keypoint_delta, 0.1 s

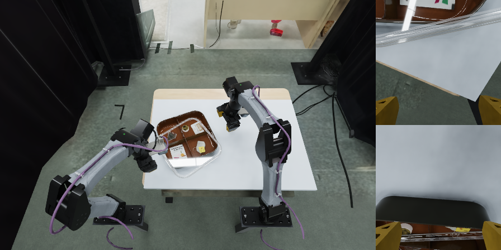R 168 864 533, -17 99 0, 40 7 -91, 69. L -176 863 346, 17 98 11, 41 3 -91, 69. Camera 982, -1 86 51, 100 1 0

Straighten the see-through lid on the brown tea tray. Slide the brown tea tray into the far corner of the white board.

R490510505497501488484494493 L508509497496497492511502488
